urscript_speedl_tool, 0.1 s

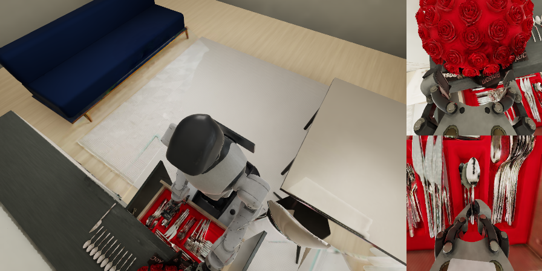R -216 1393 245, -30 85 -42, -82 0 58, 5. L -53 1160 -120, -59 57 -57, -68 2 73, 121. Camera 1398, 0 85 53, 100 0 0

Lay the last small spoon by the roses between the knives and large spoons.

speedl(in_tool([0.000, -0.004, 0.000, 0.00, 0.00, 0.00]), a=5) # right
rq_move(255) # right
speedl(in_tool([0.000, 0.000, 0.000, 0.00, 0.00, 0.00]), a=5) # left
rq_move(0) # left
